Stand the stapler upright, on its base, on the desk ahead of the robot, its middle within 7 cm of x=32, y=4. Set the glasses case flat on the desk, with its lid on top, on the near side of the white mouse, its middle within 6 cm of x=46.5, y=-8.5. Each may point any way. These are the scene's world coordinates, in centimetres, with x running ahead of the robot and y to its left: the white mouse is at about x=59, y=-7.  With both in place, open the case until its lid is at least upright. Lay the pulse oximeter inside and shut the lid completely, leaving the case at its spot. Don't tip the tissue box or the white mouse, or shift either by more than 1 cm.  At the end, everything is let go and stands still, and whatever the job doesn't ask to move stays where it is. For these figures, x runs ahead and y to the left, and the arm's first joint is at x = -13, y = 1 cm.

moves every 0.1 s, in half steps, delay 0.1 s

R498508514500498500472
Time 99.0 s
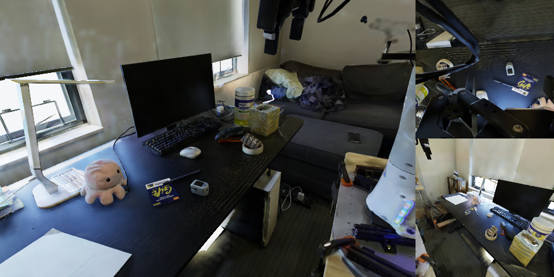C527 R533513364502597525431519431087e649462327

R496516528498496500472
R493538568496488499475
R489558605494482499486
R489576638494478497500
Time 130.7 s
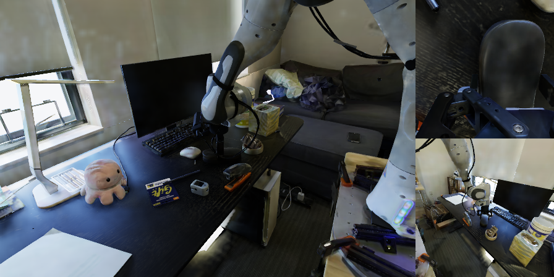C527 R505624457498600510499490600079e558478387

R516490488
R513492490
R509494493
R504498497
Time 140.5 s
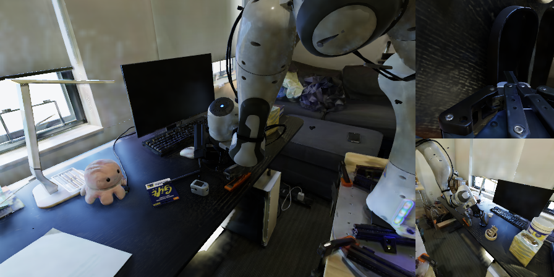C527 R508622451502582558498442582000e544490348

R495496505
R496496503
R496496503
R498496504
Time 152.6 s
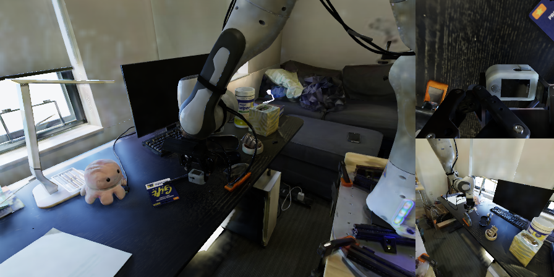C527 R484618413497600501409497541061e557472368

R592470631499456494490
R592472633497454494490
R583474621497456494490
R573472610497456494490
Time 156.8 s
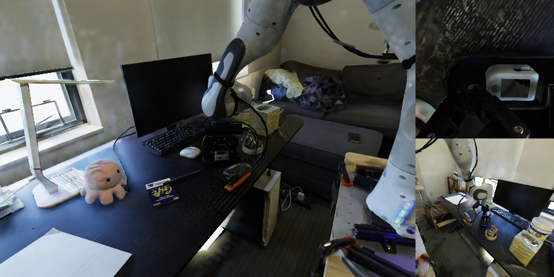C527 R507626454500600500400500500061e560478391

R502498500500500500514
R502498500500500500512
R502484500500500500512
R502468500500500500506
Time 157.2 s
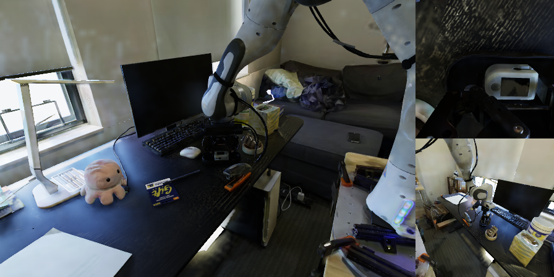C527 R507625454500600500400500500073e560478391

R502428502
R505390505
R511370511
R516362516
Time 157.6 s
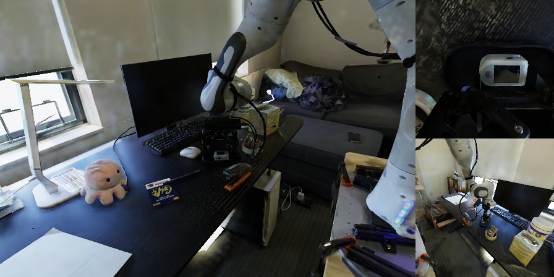C527 R505616458498600501400498500073e563474390

R519392541497498494500
R522426567497500494500
R521462587497500492500
R522488600497498492500
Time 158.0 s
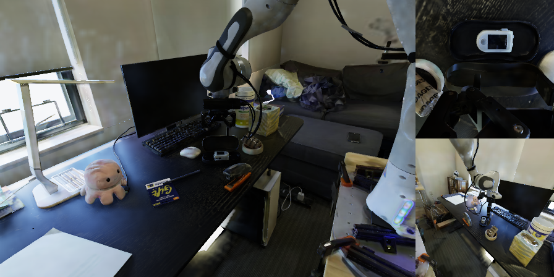C527 R505602466496600501400496501073e568470390

R517522585499498490500
R512550566499498490500
R505566527497498492500
R500572498497498494500
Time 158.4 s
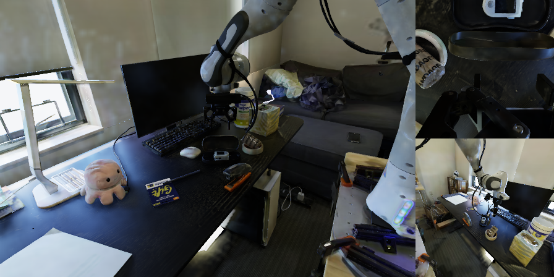C527 R508606478498600501400498501073e566474394

R495546461
R494518437
R497502415
R503496396
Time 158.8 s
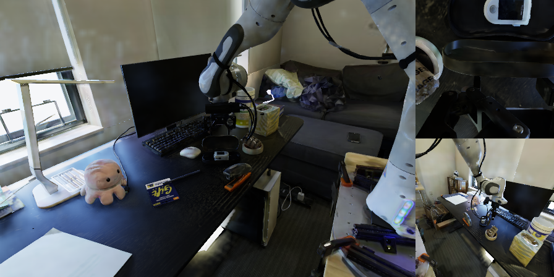C527 R506612474499600500400499499073e563478395

R510506390
R516518393
R519522416
R520524436500506498500
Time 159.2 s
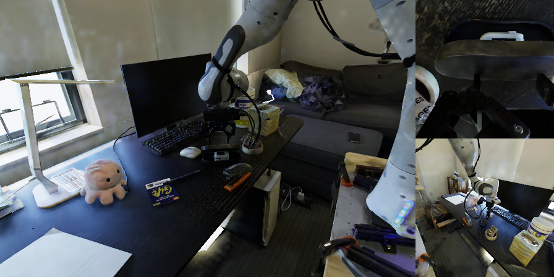C527 R505616460499600500400499497073e562475391

R519518458500506498500
R516514470e508492497
R513506479e508492499
R512504481
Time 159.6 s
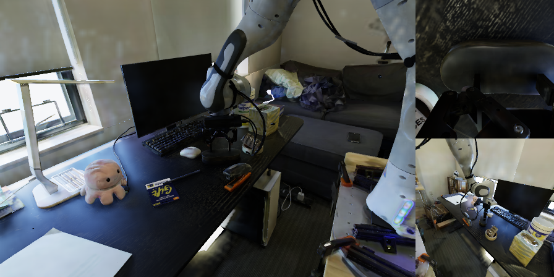C527 R506619457499600500400499498073e562475390

R512506481
R512506481
R512506481
R512506481
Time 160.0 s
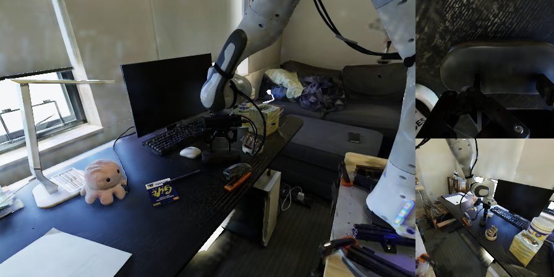C527 R506619457499600500400499499073e562475390

R513506479
R513506479
R513506479
R513506479
R513506479
R513506479
R513506479
R510494483499502496515
R508484487499502496515
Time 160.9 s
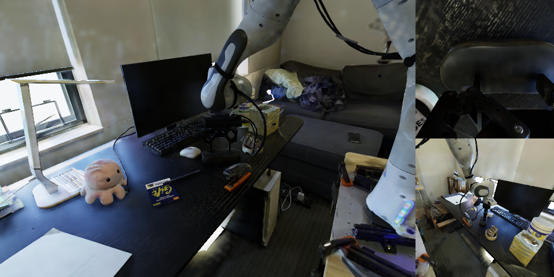C527 R506619457498600501400499499076e563475390

R507448489499502496512
R511410495
R517378492
R526356485
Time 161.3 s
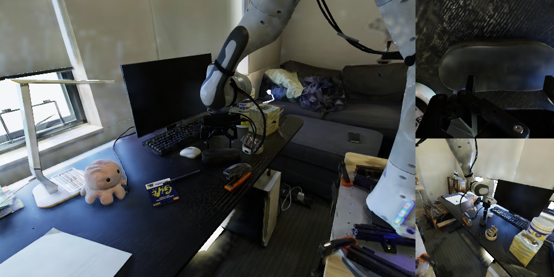C527 R504613457498600501400498499087e565472388

R531366480
R536382474497502494500
R536416474497502494500
R533442476499502494500
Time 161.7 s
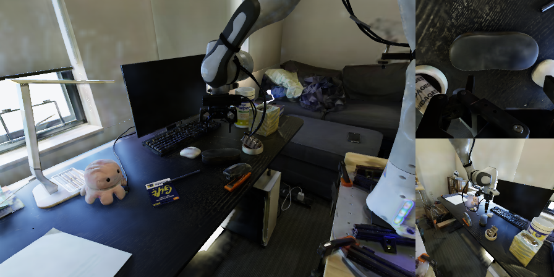C527 R505596457497600501400497499087e573464384

R531466480499502494500
R526480483499502492500
R524486485499502492500
R522488487499502492500
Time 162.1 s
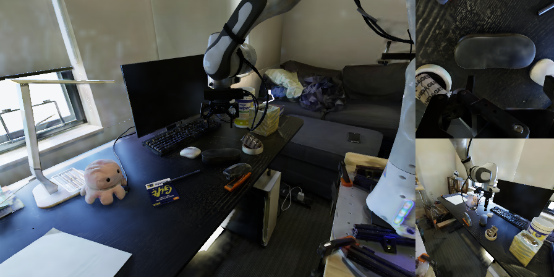C527 R506593455497600501400497499087e575462383

R522486489499502492500
R521486491499502492500
R517486492
R511488493
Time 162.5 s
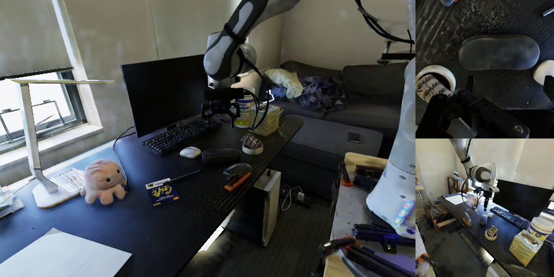C527 R508592455500600500400500500087e576461382

R507492495
R504498497
R500500500
hold
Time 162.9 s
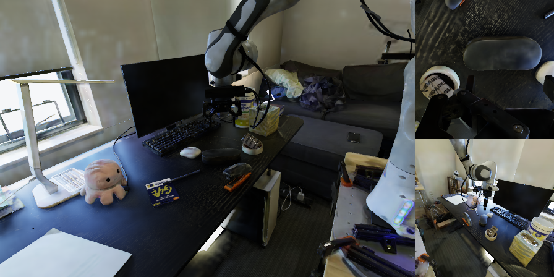C527 R509591454501600500400501500087e577460381

hold
hold
hold
hold
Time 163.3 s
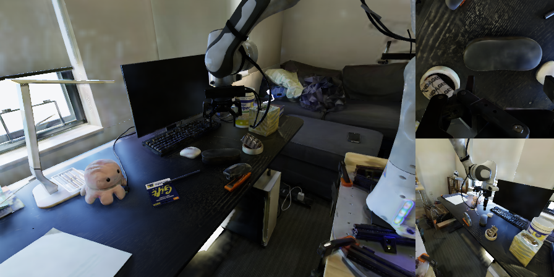C527 R509591454501600500400501500087e577460381

hold
hold
hold
hold
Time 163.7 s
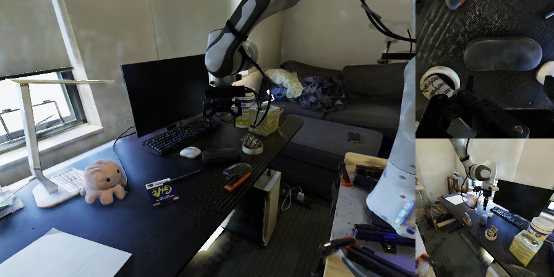C527 R509591454501600500400501500087e577460381

hold
hold
hold
hold
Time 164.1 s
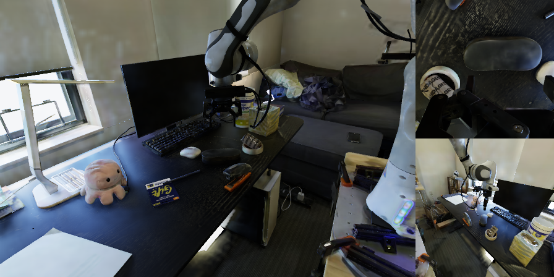C527 R509591454501600500400501500087e577460381

hold
hold
hold
hold
R500504500
done
